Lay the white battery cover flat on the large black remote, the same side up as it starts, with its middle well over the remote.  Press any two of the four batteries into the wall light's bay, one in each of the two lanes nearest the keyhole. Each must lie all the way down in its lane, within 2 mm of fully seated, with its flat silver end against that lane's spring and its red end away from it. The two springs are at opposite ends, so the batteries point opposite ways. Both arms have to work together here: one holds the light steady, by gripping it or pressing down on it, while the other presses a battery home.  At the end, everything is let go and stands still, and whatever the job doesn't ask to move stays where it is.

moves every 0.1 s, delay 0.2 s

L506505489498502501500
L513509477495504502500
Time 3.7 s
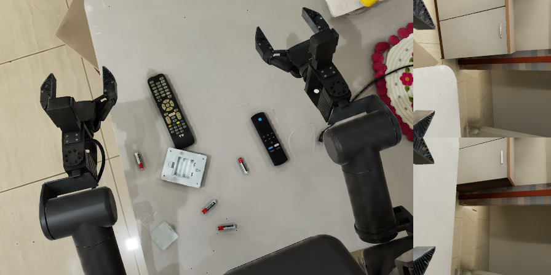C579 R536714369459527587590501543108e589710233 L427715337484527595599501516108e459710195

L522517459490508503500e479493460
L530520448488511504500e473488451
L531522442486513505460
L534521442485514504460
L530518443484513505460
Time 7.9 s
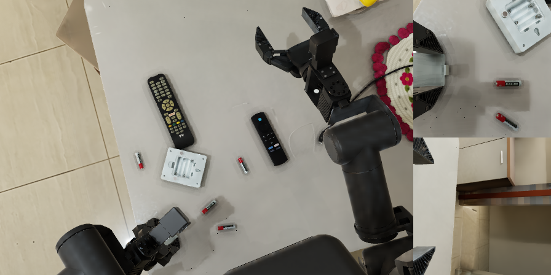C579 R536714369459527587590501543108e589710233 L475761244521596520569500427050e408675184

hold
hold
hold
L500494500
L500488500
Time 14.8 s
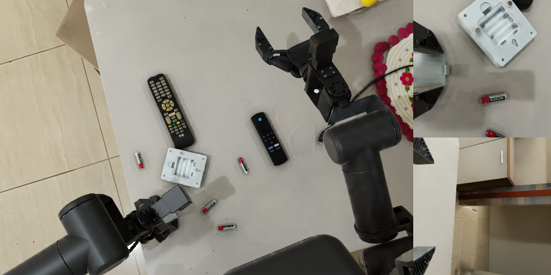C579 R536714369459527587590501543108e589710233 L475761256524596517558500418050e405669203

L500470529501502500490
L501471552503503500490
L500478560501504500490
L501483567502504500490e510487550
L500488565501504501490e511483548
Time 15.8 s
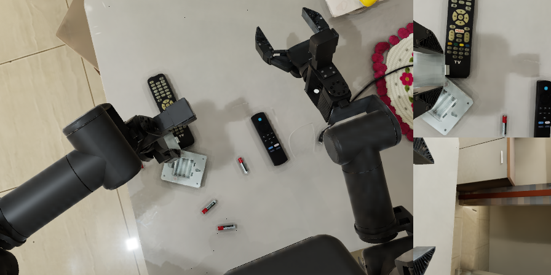C579 R536714369459527587590501543108e589710233 L477746304527595513547499412050e415661235

L498512530500502501490
L499509512
L499503504
hold
hold
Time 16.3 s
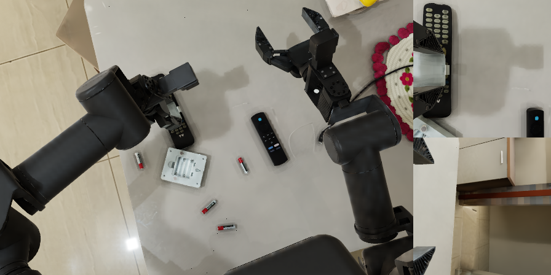C579 R536714369459527587590501543108e589710233 L477749318527596512543499410050e422659245

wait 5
L500508501
L500515502
L500517500
L500513500
L500508500
L500506499
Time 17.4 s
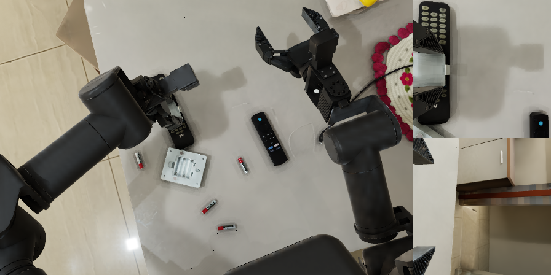C579 R536714369459527587590501543108e589710233 L477754319527596512543499410050e424661246

L500504499501500501515
L501503499501500501515
L501501498500501500513
L500501499499500500506
hold
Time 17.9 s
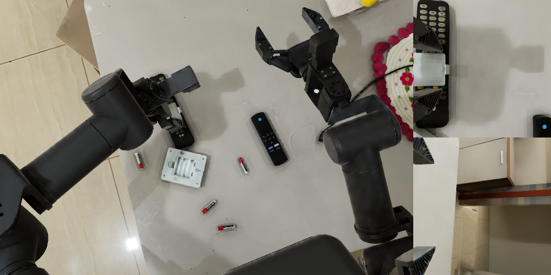C579 R536714369459527587590501543108e589710233 L477756319526596513543501409062e424662246

hold
hold
hold
L500494500
L500488500
L497482495498493500500
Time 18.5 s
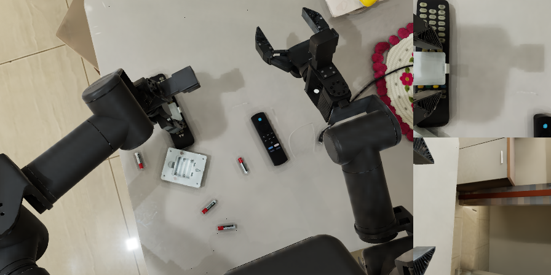C579 R536714369459527587590501543108e589710233 L477756319526596512543500410063e424662246

L492480490495486501500
L489483485493479503484
L488488481491474503484
L491493477490473502488
L490495477490472502495
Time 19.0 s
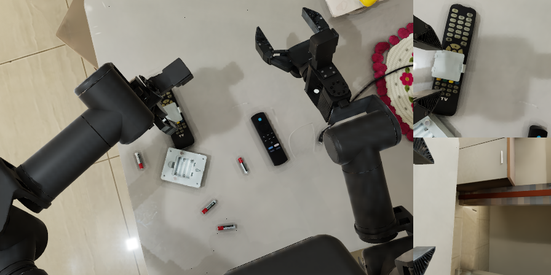C579 R536714369459527587590501543108e589710233 L472748313519598510564495423056e424661246

L486496477490471503500
L481496476488467504500
L478497472486462505500
L474498468485458505500e477484485
L467502464482455507500e473484480
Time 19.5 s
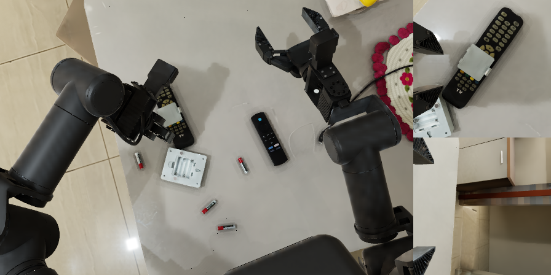C579 R536714369459527587590501543108e589710233 L469747303513599502588489454048e425664245

L463505462481454509500e473488476
L467511463481457509500e478494477
L476515469484466506500
L490514482491479503500
L495514490495487502500
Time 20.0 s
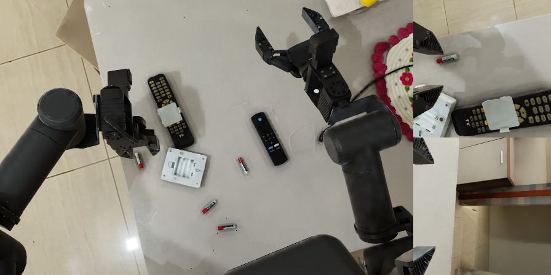C579 R536714369459527587590501543108e589710233 L458749289508598483596496526048e416661237

L499508494497494501500
L499503497e500496502
Le499495502
hold
hold
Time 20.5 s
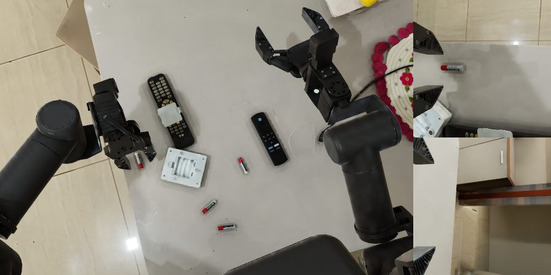C579 R536714369459527587590501543108e589710233 L456753287508598480593500537048e415662235

hold
R493505487500493500464 L497511505500501500474
R486509475500487500464 L494520511500503500474
R479518456500478499469 L494520508499503500480
R471521442500470499485e557484490 L496514505499501500493
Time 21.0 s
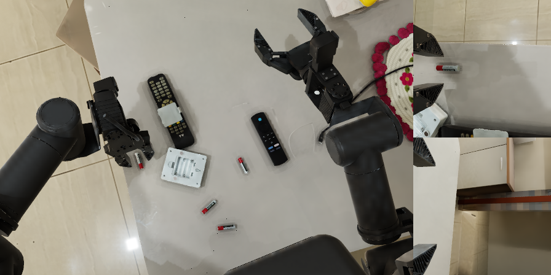C579 R533715364451526583586501551087e595709232 L455756289508598480594500535029e416662237

R472526437499468498500e556481496 L498509502
R473527437499468497500 L499505500
R471525437499469499500 L500502499500500500477
R470523437499470499500 L500501499500500500477
R470523438499471499500 L500500499500500500486
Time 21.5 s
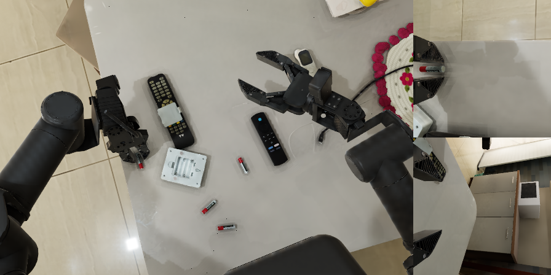C579 R517723336416526547549500587072e613704229 L455760291508597479594500534019e420664240

R470521439500472499500 L499500500500500500491
R470522441500475499500 L498501500500500500491
R469522440500477500500 L498500500500500500491
R469525441500479500500 L499500500e500495503
R470528442500481500500 Le500495503
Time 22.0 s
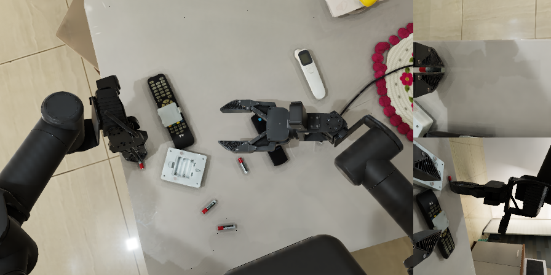C579 R502734304404527501501500600072e615702234 L455760291508597479594499534009e420664240

R478527459500487500500
R486525476500492500500
R494514491500497500500
R498504497
hold
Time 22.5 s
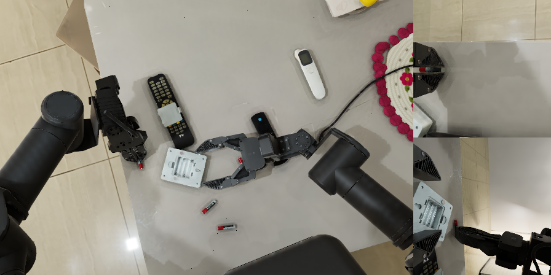C579 R490747283407527477476500597072e609705237 L454760291508597479594500534009e420663241

hold
hold
hold
R495505499500499499500 L500494500
R490510498 L500488500
R490509499 L509475500503506501491
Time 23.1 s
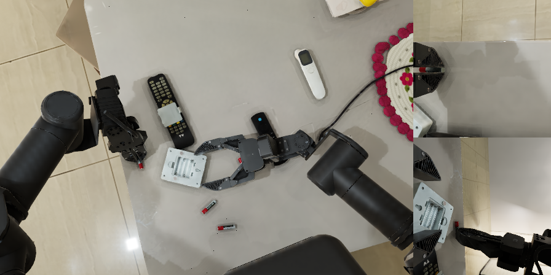C579 R490748283407528477476500597072e608705237 L455760291508597479594500534009e419662241

R494508500499500499500 L519465499506511501491
R497506500 L540467498511519500491
R498504500 L552475496513523500491
R499504500 L562486492513526500491
R500504501 L563494493514527500491
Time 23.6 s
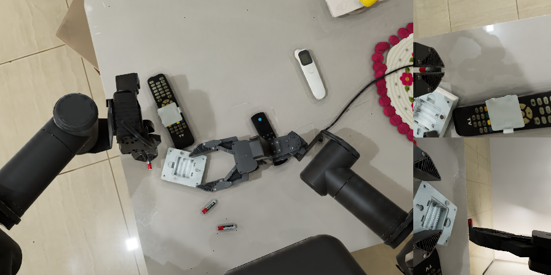C579 R487752282407529476476502597072e605706238 L468747288502599490599499510009e417659240

R500505501 L548503493510521499491e511502512
R499506501 L529508494506513499491e508500509
R500505500 L508505498503506501491
R501505499 L504501499
R501505499
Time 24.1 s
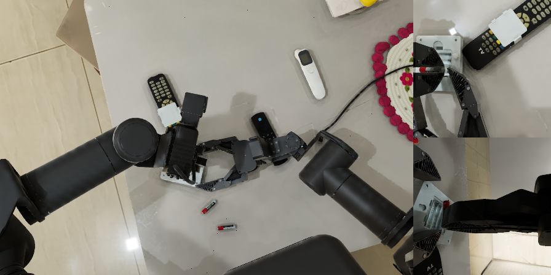C579 R487753282407528476476501597072e604706238 L488748286501600506598500479009e421660243

R501505499
R501505499
R502505499
R502505499
R502505499
R502505499
R502505499 L500503500
R502504499 L499507501
R502504499 L500507499
R502505499 L500508498
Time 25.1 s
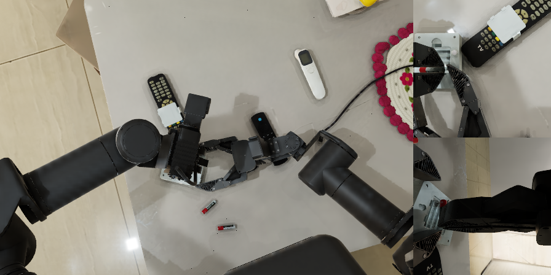C579 R487753282407528476476501597072e603706238 L488749286501600506598500478009e421660244

R502505499 L500510498
R502504499 L500507498
R502504499 L500505496
R502505499 L500505495
R502505499 L499505494
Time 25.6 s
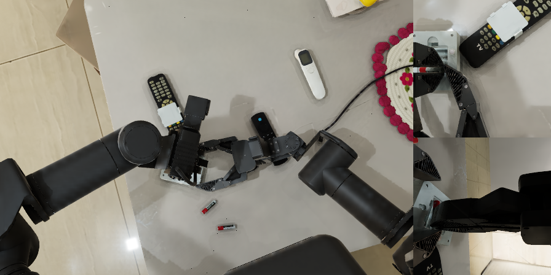C579 R487753282407528476476501597072e603706238 L488752286501600506598500478009e422661244

R502504499 L499504494
R502504499 L499502496500499500514
R502505499 L499501497
R502505499 L500501497
R502504499 L499501498499500500495
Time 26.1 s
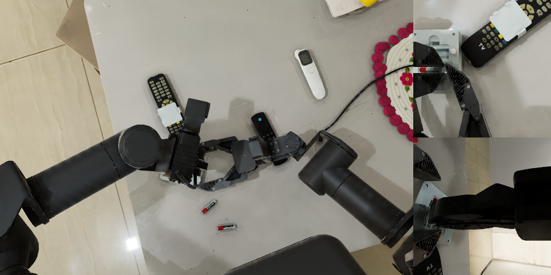C579 R487753282407528476476501597072e603706238 L488753285501600507598500479017e421662243

R502504499 L499501498499500500492
R502505499 L499501499500500500493
R502505499
R502504499
R502504499
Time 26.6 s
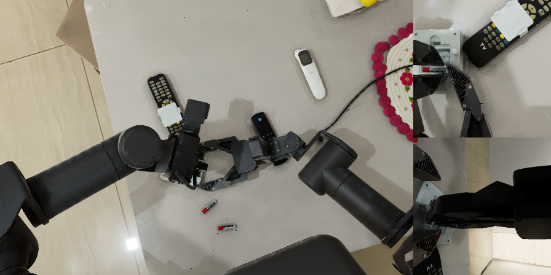C579 R487753282407528476476501597072e603706238 L487753285501600506598500479013e421662243

R502505499
R502505499 L500496500
R502504499 L500492501
R502504499 L499492503499500501500
R502505499 L497494504497500501500
R502505499 L495498505497500501487
R502504499 L492501506497500501487
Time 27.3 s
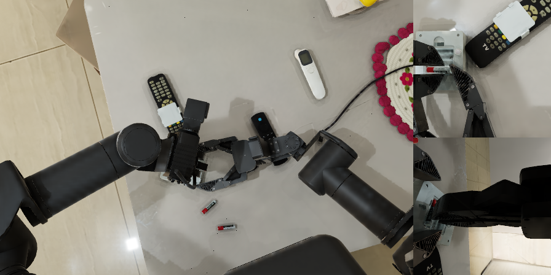C579 R487753282407528476476501597072e603706238 L487751284501600503598500479013e421661243

R502504499 L494501504498500500493
R502505499 L497503504
R502505499 L500505502e503498503
R502504499 L500506500e502499503
R502504499 L500505499
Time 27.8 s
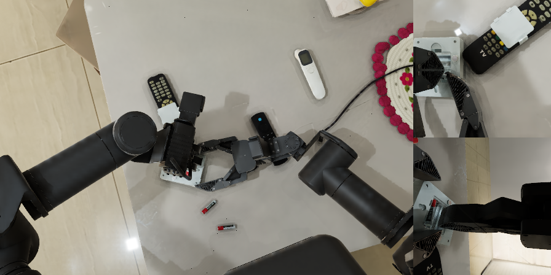C579 R487753282407528476476501597072e603706238 L485752286501600500598499479000e422660245

R502505499 L500505499
R502505499 L500506498
R502504499 L500506497
R502504499 L500506497
R502505499 L500503498
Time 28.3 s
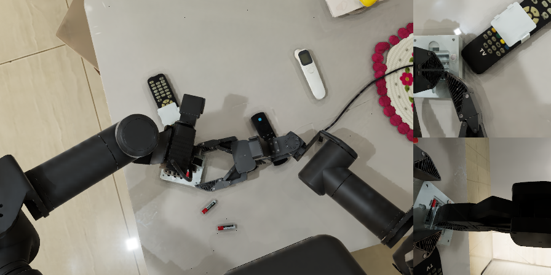C579 R487753282407528476476501597072e603706238 L485755285501600501598500479000e422660245

R502505499 L500502498
R502504499 L500502498
R502504499 L500502498
R502505499 L500502498
R502505499 L500502498
R502504499 L500502498
R502504499 L500502498
R502502499 L500496498
R502501499 L500490498
R504494499 L499484500
R506487500 L499481503
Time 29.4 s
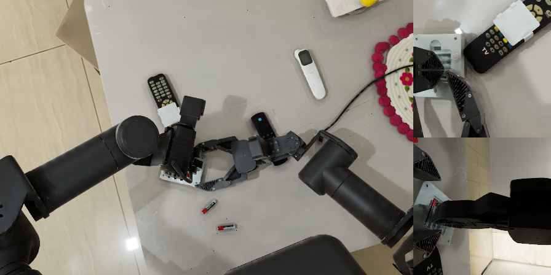C579 R487753282407528476476501597072e604706238 L485754284501600500598499479000e422660245

R511477513 L500488504
R515471525 L500495503
R522470542 L500498501
R526470552 L500498501
R529473558 L500498502
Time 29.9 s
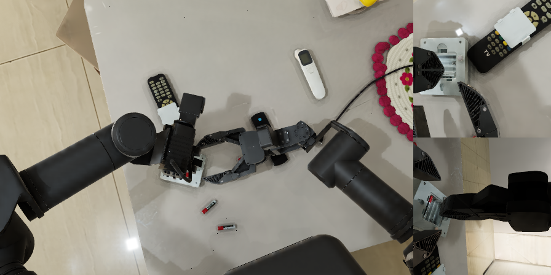C579 R493743290407529475475503597072e608703242 L485750284501600500598500479000e421658245

R530474559 L499499502
R530475559
R530475559
R529475559 Le501495503
R529474560 Le501494503
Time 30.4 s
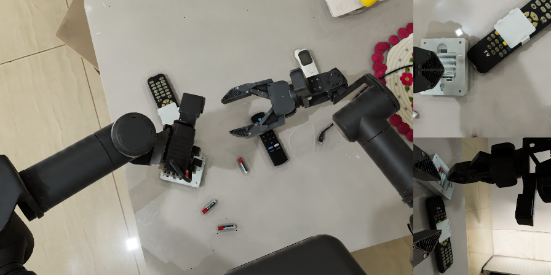C579 R509732317408529475475503597072e609698257 L485749284501600500598500479000e421658245

R529473559
R529472559 L502500498
R522475548 L502500498
R515479537
R507488518
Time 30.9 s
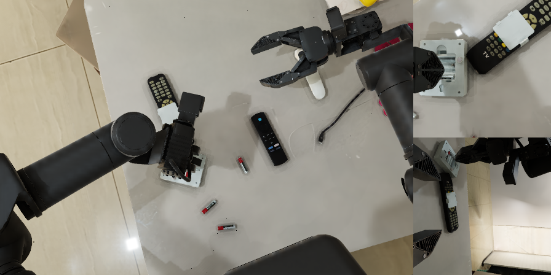C579 R524723341408529475475503597072e604690273 L485749285500600501598500479000e421656245

R500493507
R498498500
R499498500
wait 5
L508501490499507501500
L515501479499515502500
L524500466498525502540
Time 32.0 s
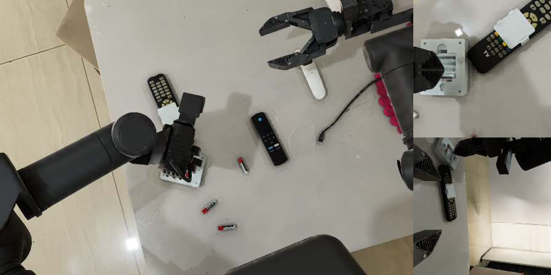C579 R527719348407529476476502597072e601686279 L486749283500600500597500476000e423656247

L528498459498531502540
L529497459498534503540
L526498461498535503522
L525499464498535503510
L524500465497534503500
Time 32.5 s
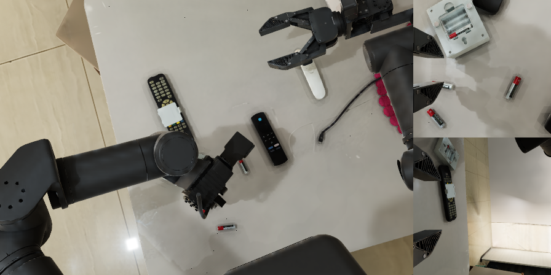C579 R527719348407529476476502597072e601686279 L499748264495600498570502429044e433657254

L521504470497534503500
L519508473498534503500
L513511482498525502500
L507513489498516501500
L502509497500507501500
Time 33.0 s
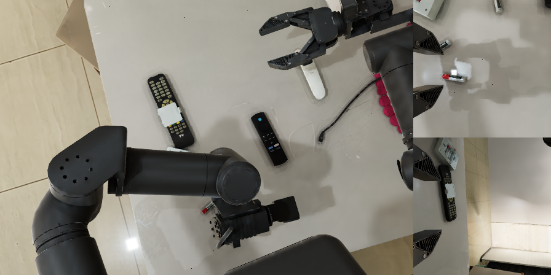C579 R527719348407529476476502597072e601686279 L509751249489599498518501402047e450659262

L502503498
hold
hold
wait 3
R494505489500500500492 L507510501500499500474
R488509477500500500492 L514520502499498500474
